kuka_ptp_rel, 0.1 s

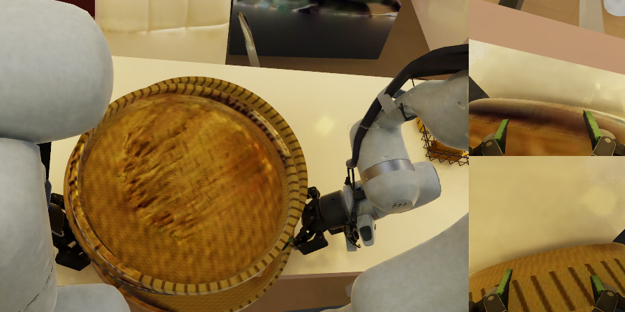R joints 0 9 -12 -166 76 132 20, 253 -202 27, 3 71 -70, -96 20 17, 88. L joints 6 9 1 -167 -81 135 -19, 255 187 21, 3 -69 -73, 97 20 -15, 88. Camera -118 201 942, 50 -30 -81, -16 -95 25

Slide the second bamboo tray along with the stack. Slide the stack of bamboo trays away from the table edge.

R: PTP_REL {A1 -0.34, A2 0.38, A3 -0.46, A4 0.68, A5 -0.16, A6 -0.22, A7 0.35}
L: PTP_REL {A1 -0.56, A2 0.86, A3 -0.54, A4 1.69, A5 0.51, A6 0.03, A7 -1.10}
L: GRIP(87.4)
